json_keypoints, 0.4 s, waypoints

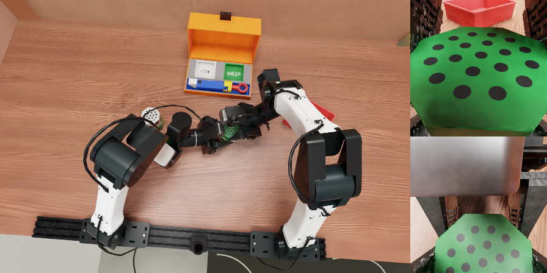R 331 -72 67, -17 63 -76, 97 25 0, 56. L 330 -68 28, 26 -93 -27, -96 -27 -1, 60. Camera 56 -8 814, 32 2 -95, 7 -100 1
{"right": {"points": [351.6, -148.5, 157.3, 294.6, -82.0, 66.9, 368.3, -62.9, 66.5]}, "left": {"points": [299.3, 43.8, 60.4, 291.9, -78.2, 28.0, 368.9, -56.9, 28.5]}}

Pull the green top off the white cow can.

{"right": {"points": [355.3, -146.7, 169.9, 305.5, -73.1, 82.2, 372.4, -55.8, 86.0]}, "left": {"points": [295.5, 46.5, 48.6, 291.6, -73.7, 12.8, 361.8, -53.1, 10.7]}}
